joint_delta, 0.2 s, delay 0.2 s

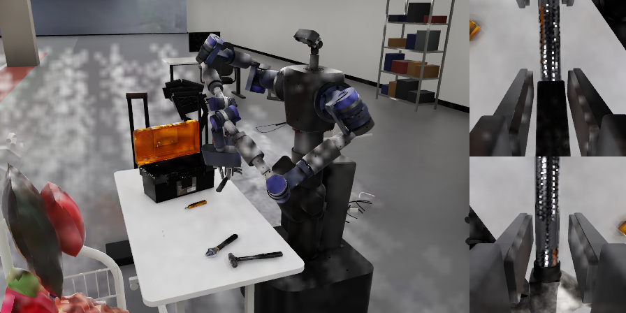R joints 17 95 -28 -78 109 55 36, 366 33 188, 9 15 -98, 84 -54 -1, 22. L joints 34 82 -49 -90 -70 108 46, 403 90 197, -25 -34 -91, -82 57 1, 21. Camera 942 1674 901, -32 -88 -34, -94 34 0

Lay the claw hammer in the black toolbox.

R500500500500500499501478 L500500500500500500497525
